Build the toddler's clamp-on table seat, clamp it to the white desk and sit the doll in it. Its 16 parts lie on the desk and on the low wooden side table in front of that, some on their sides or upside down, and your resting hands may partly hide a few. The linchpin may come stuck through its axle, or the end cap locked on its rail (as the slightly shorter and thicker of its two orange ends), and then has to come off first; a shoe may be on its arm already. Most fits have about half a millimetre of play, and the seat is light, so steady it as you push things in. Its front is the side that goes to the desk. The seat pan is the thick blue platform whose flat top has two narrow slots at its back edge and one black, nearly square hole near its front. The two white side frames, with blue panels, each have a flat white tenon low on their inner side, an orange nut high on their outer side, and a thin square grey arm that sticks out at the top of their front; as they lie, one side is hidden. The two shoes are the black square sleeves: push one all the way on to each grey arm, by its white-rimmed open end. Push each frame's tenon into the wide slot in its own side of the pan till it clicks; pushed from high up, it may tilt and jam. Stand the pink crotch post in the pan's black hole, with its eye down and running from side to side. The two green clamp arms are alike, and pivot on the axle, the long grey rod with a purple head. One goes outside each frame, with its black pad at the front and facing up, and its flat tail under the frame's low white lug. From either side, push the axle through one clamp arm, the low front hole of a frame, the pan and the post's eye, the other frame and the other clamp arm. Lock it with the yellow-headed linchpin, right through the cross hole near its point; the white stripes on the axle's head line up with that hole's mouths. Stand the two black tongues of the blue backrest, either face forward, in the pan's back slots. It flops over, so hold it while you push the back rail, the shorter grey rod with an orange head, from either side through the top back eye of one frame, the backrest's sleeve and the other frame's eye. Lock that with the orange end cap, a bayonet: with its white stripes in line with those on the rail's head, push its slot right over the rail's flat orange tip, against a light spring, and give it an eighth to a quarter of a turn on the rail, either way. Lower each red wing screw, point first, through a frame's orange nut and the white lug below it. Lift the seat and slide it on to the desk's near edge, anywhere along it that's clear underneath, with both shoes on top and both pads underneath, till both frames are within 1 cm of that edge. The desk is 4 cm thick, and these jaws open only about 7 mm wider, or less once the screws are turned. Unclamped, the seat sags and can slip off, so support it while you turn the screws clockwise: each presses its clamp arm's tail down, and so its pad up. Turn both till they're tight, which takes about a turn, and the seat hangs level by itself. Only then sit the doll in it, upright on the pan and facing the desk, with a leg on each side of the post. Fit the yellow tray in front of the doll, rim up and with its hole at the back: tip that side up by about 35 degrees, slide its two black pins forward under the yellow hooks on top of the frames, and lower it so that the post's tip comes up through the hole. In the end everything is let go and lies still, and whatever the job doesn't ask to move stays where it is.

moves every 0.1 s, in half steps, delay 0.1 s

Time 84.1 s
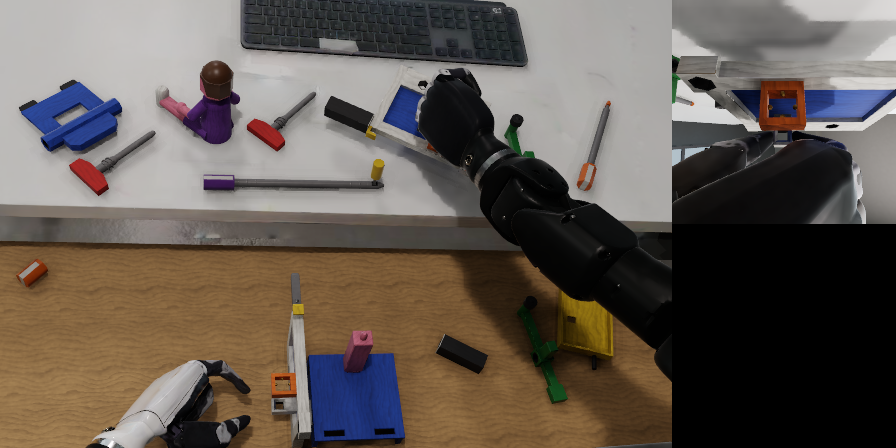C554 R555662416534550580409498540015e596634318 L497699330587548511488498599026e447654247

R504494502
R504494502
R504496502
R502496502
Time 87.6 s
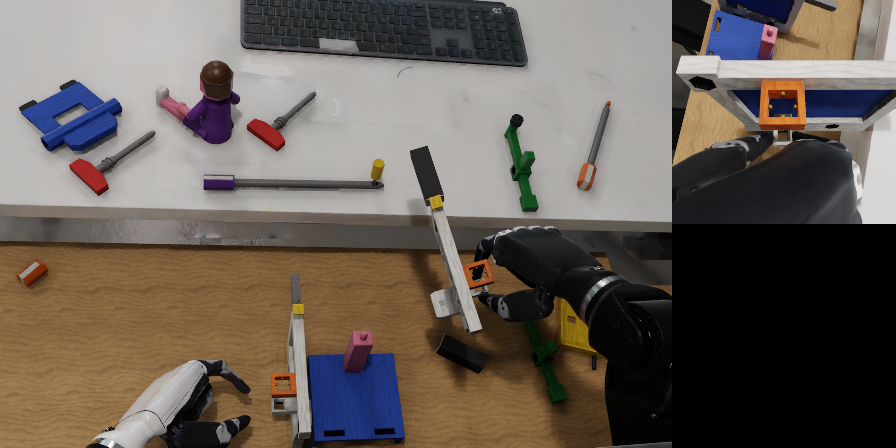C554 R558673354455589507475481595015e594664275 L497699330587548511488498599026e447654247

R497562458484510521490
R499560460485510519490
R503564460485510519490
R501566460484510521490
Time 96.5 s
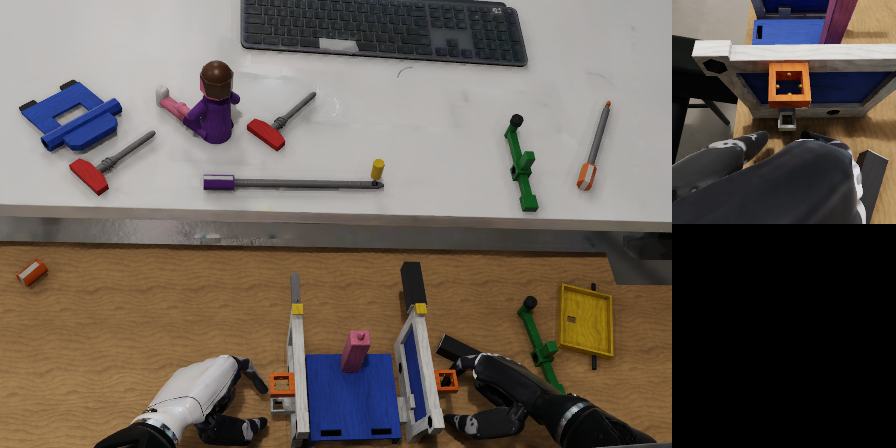C554 R555704334429570495494501600029e589667251 L502703331573568506493500600029e448655251

hold
hold
hold
hold
hold
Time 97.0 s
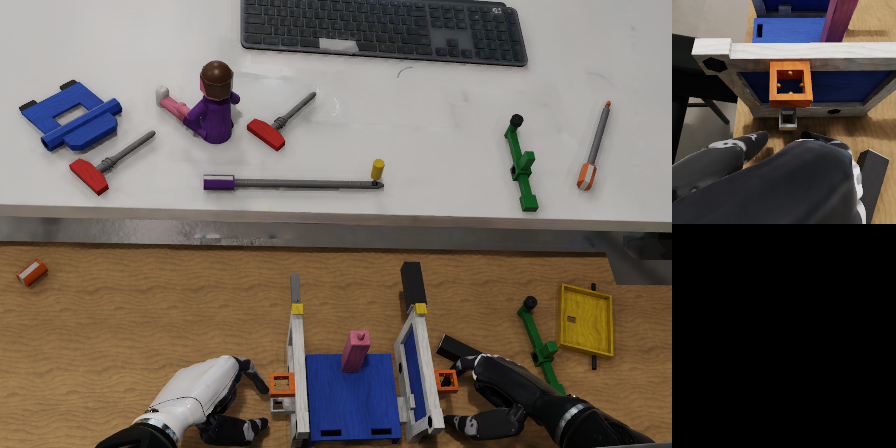C554 R555704334429570496494500600029e589667250 L502703331573568505493500600029e449656251

hold
R490508501 L508510501
R480516505500498502500 L516518503502498500500
R474518502 L524522504
R474518502 L526520504
R482508505 L518510503
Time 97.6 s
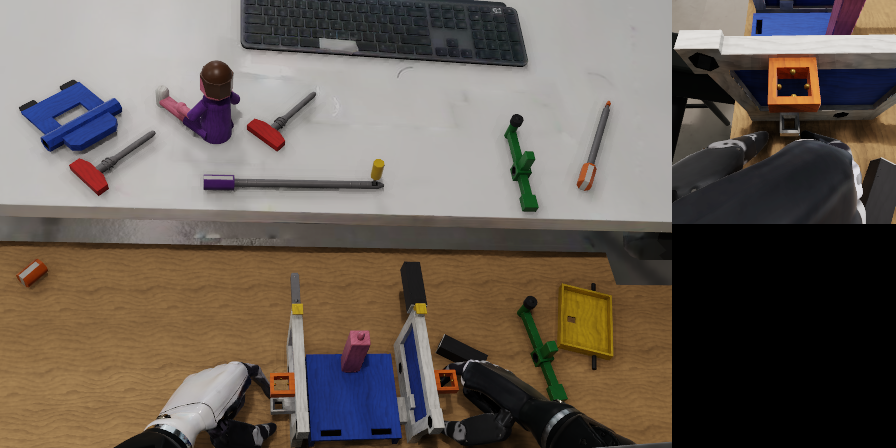C554 R552708334429570495494501600029e588667251 L506707331572569505492500600029e451657252

R486502503e508500507 L514500505
R488498503e508500505 L512494505e521510493
R488498501 L514496505e523512492
R488500501 L516498501
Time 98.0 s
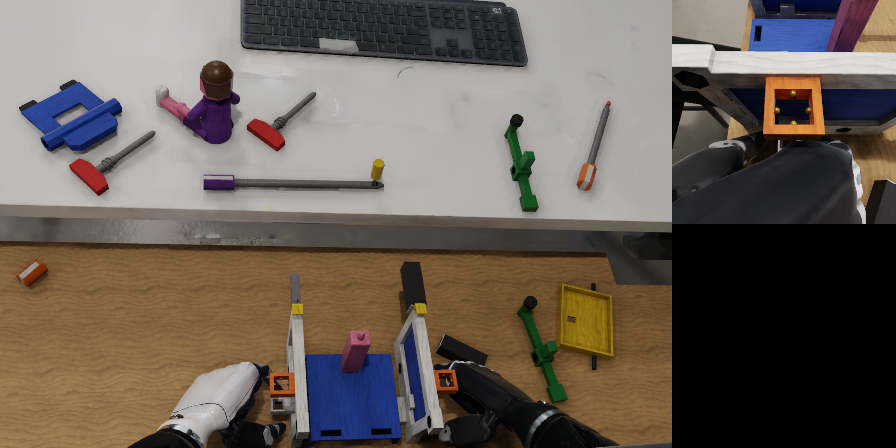C554 R549709334429570494492500600029e587667251 L508708332572569506492499600029e454659252

R484498503 L516500497
R482498501 L514500497
R484498501 L512500497
R484498501 L516500495
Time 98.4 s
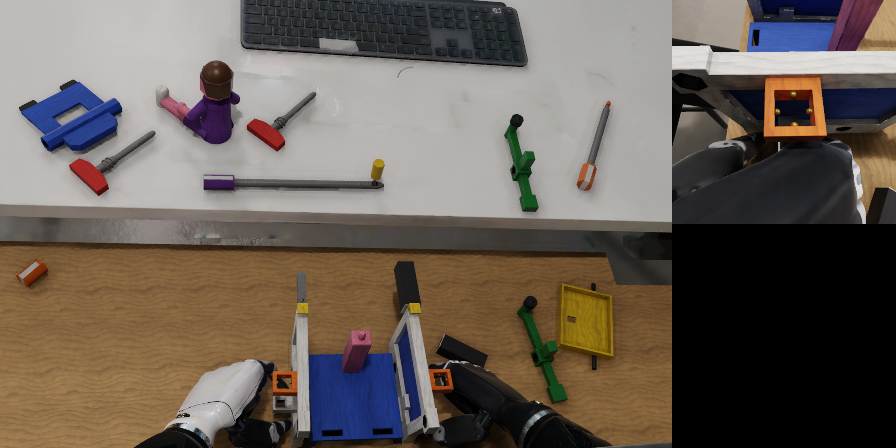C554 R547709334429570495493500600029e586667251 L509708333572569507491499600029e457660251

R484498501 L520500495e523510492
R484498501 L518500495e525510490
R484496499 L516498495
R486496499 L517498493
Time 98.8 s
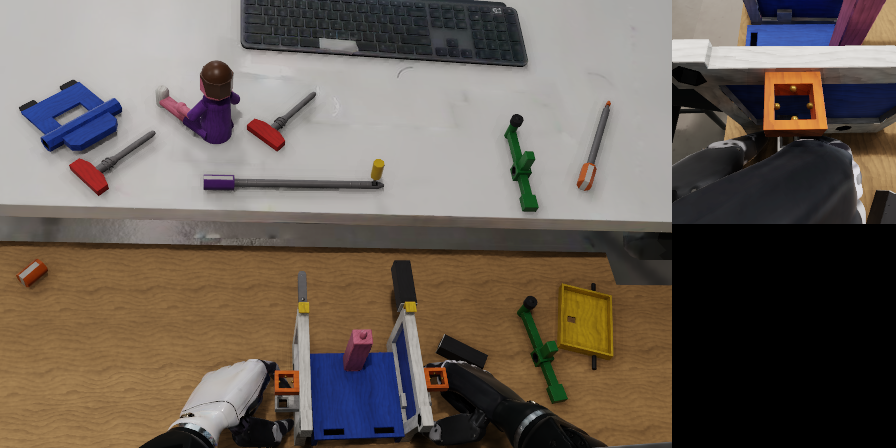C554 R547709334429571496494500600029e585667251 L510708333571570508491499600029e459661251

R486496499 L515498493
R488496499 L512498495
R488496499 L513498493
R490496499 L510498495
R490496499 L510498495
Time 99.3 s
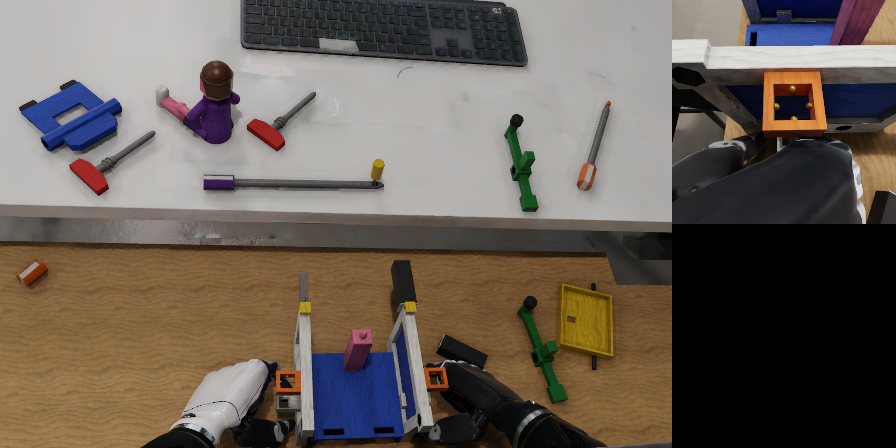C554 R546709334429571496495500600029e585667251 L510708333571570508491498600030e459661250

R490496499 L510498495
R490498499 L508498495
R490498499 L508498495
R490498499 L508498497
R490498497 L508498497
R490498497 L508498497
R490498499 L508498497
R490498499 L508498497
R490498499 L508498497
R490498497 L508498497
R490498497 L508500497
R490496499 L512500497
R492496497 L516500497498500500500
R492496499 L516500497
R490496499 L514500497
R490496499 L508500497
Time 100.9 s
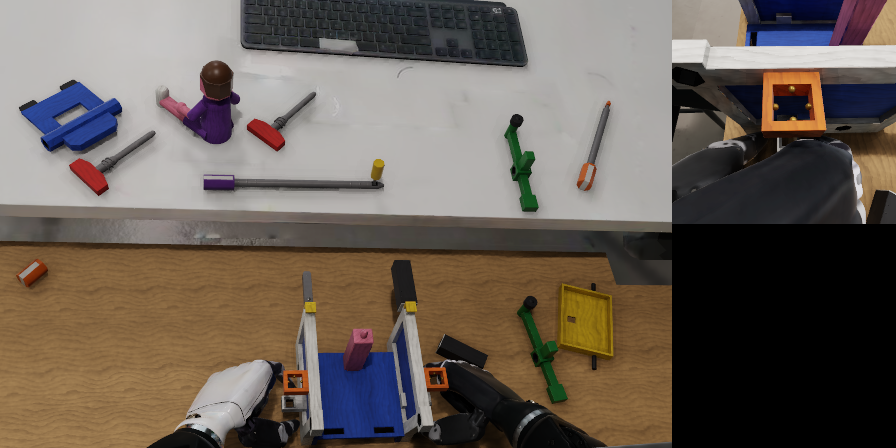C554 R546709334430571496495500600029e585667251 L512708333571570508490499600030e460662250

R492496499 L508500497
R492496499 L508500499
R490496499 L508500499
R490496499 L506500496
R492496499 L508500497
R492496499 L508500497
R490496499 L506500496
R490496499 L506500496
R492496499 L508500499
R492496499 L508500499
R486496499 L502502498
R480496499 L496502498500504498500
R478494498500500502500 L494502498
R480494497 L494502500
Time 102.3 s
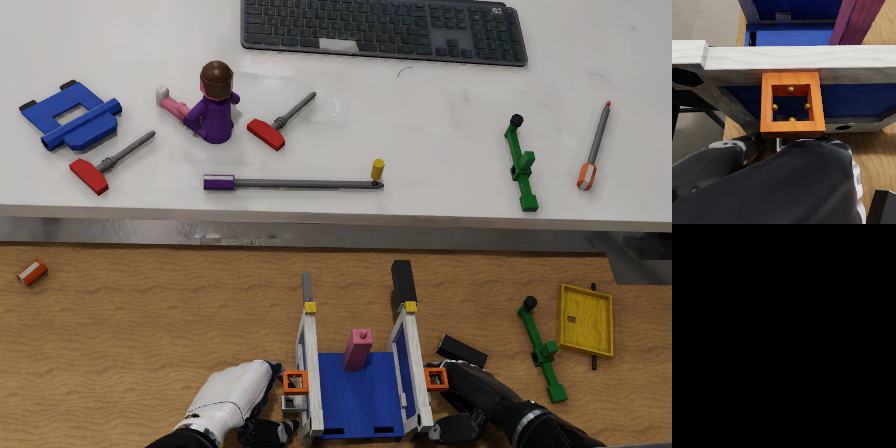C554 R546710334430571496495501600029e584667251 L511708333572569507491498600030e460661250

R480494495
R482494497
R482494497
R482494495
R482494495
